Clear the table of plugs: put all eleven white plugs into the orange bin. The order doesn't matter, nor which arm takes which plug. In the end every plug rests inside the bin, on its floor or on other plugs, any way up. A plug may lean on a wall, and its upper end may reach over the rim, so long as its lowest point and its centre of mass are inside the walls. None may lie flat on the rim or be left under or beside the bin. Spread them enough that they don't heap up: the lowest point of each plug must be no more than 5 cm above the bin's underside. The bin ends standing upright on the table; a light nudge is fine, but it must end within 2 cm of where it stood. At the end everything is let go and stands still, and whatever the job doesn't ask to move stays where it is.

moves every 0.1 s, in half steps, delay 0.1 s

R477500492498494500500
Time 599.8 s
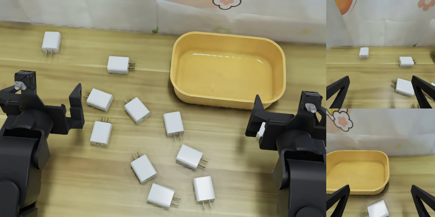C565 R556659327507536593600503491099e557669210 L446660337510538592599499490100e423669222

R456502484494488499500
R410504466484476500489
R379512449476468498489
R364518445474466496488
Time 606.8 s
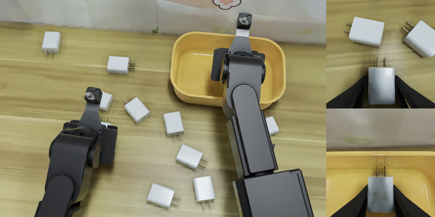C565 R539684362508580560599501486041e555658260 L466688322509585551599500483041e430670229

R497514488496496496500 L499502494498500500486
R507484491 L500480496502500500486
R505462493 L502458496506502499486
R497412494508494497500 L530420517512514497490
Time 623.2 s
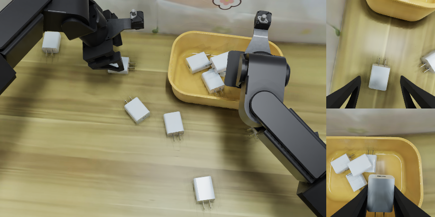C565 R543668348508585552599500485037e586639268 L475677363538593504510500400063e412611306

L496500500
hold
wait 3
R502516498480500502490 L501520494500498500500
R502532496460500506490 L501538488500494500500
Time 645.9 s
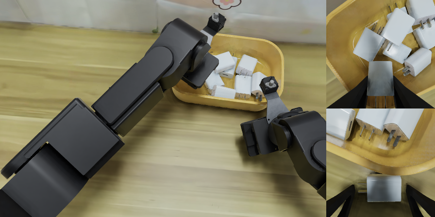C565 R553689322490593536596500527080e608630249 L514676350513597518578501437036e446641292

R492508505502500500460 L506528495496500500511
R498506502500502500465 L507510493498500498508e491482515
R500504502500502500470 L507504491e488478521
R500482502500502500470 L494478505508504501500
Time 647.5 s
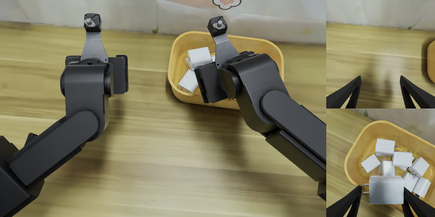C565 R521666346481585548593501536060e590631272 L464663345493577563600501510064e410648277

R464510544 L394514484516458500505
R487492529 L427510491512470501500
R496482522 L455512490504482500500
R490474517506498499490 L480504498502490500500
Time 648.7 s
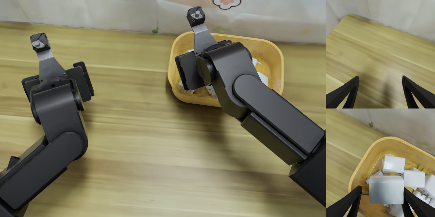C565 R516668351481585549593500536060e583631277 L447665343476570567594500533068e405652269

hold
hold
hold
R500508498481500492490
R502518496462500486490
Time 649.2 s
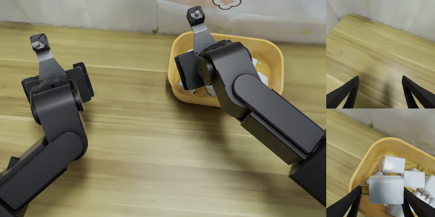C565 R516668351482586547593500536060e583630278 L447665343476571567594500533068e405652268

R503526508460500484490
R511538507460502484490
R516552502473504487490
R514550503487504493490e490480517
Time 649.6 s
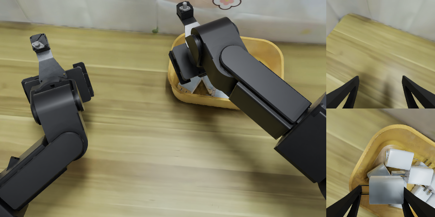C565 R516671351490597524593500537060e577625286 L447665343476571567594500533068e405652268

R510540495494504497514e501482512
R518524500497502492511
R518510504498502496509
R518506502
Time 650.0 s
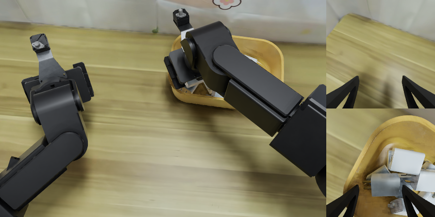C565 R515677351491598520593500537069e575623288 L447665343476571567594500533068e405652268

R514490501506502501500
R514478499515502505500e532484495
R549458489519518506500e560484476
R585442482520532504500
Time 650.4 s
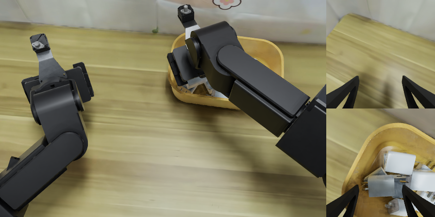C565 R519673352491595529595499531070e581621286 L447665343476571567594500533068e405652268

R602454478525540506500
R602482470525542506500
R598514456520542504500
R600518458520544502500
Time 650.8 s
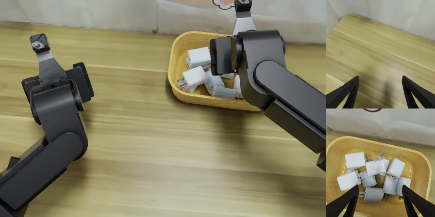C565 R541664351503587550600498497070e593622277 L447665343476571567594500533068e405652268

R607514464522544500500
R607512468522544498500
R603520464518544494500
R597524467517542492500
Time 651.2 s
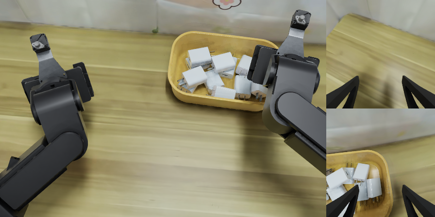C565 R560663348521577561595500468070e598627268 L447665343476571567594500533068e405652268

R568522473510528495500
R548524475502518498500
R529518483500510498500e500522476
R519518484496504498500e500520480
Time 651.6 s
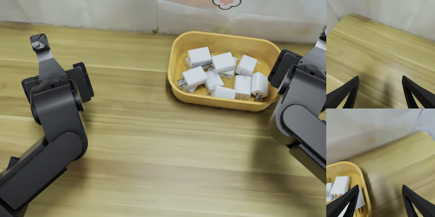C565 R572662346535568564587501451070e599631262 L447665343476571567594500533068e405652268

R510528483492504501500
R507526485494502501500
R505524487
R505524485
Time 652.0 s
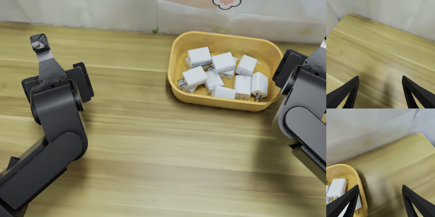C565 R573663345535569563587501451070e599632261 L447665343476571567594500533068e405652268

R503520490
R504508496
R502504498
R502504498
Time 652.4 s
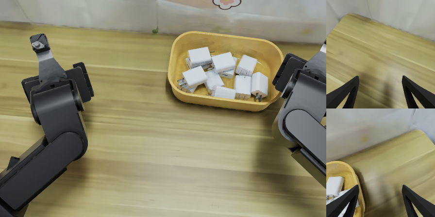C565 R573665344536570562587500450070e599633260 L447665343476571567594500533068e405652268

R502504498
hold
hold
hold
hold
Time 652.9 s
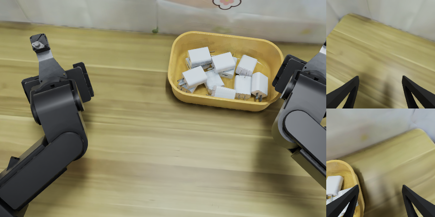C565 R573666344535570561587500450070e599633260 L447665343476571567594500533068e405652268

hold
hold
hold
hold
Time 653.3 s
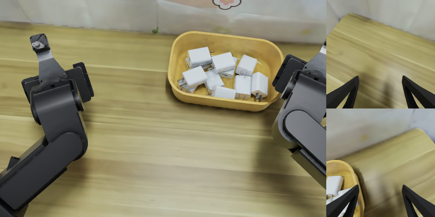C565 R573666344535571561587500450070e599633260 L447665343476571567594500533068e405652268

hold
hold
hold
hold
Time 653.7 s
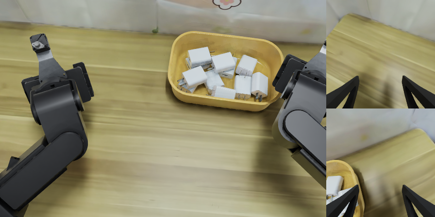C565 R573666344535571561587500450070e599633260 L447665343476571567594500533068e405652268

hold
hold
hold
hold
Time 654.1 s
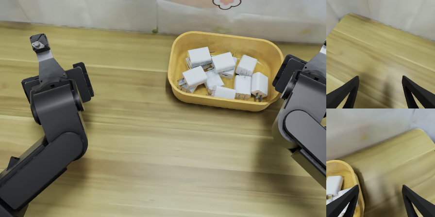C565 R573666344535571561587500450070e599633260 L447665343476571567594500533068e405652268

done
